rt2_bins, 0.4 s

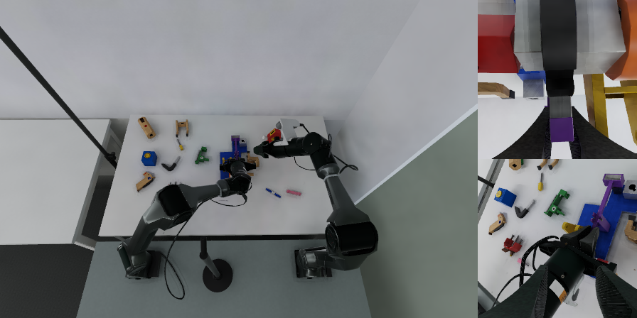R 330 -123 257, 35 64 -68, 37 -77 -52, 41. L 395 -39 78, 80 5 -60, -6 100 1, 16. Camera -120 -36 980, 50 -1 -87, 0 -100 1

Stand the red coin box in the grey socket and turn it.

0 132 128 124 117 127 136 143 121 128 132 128 128 128 215
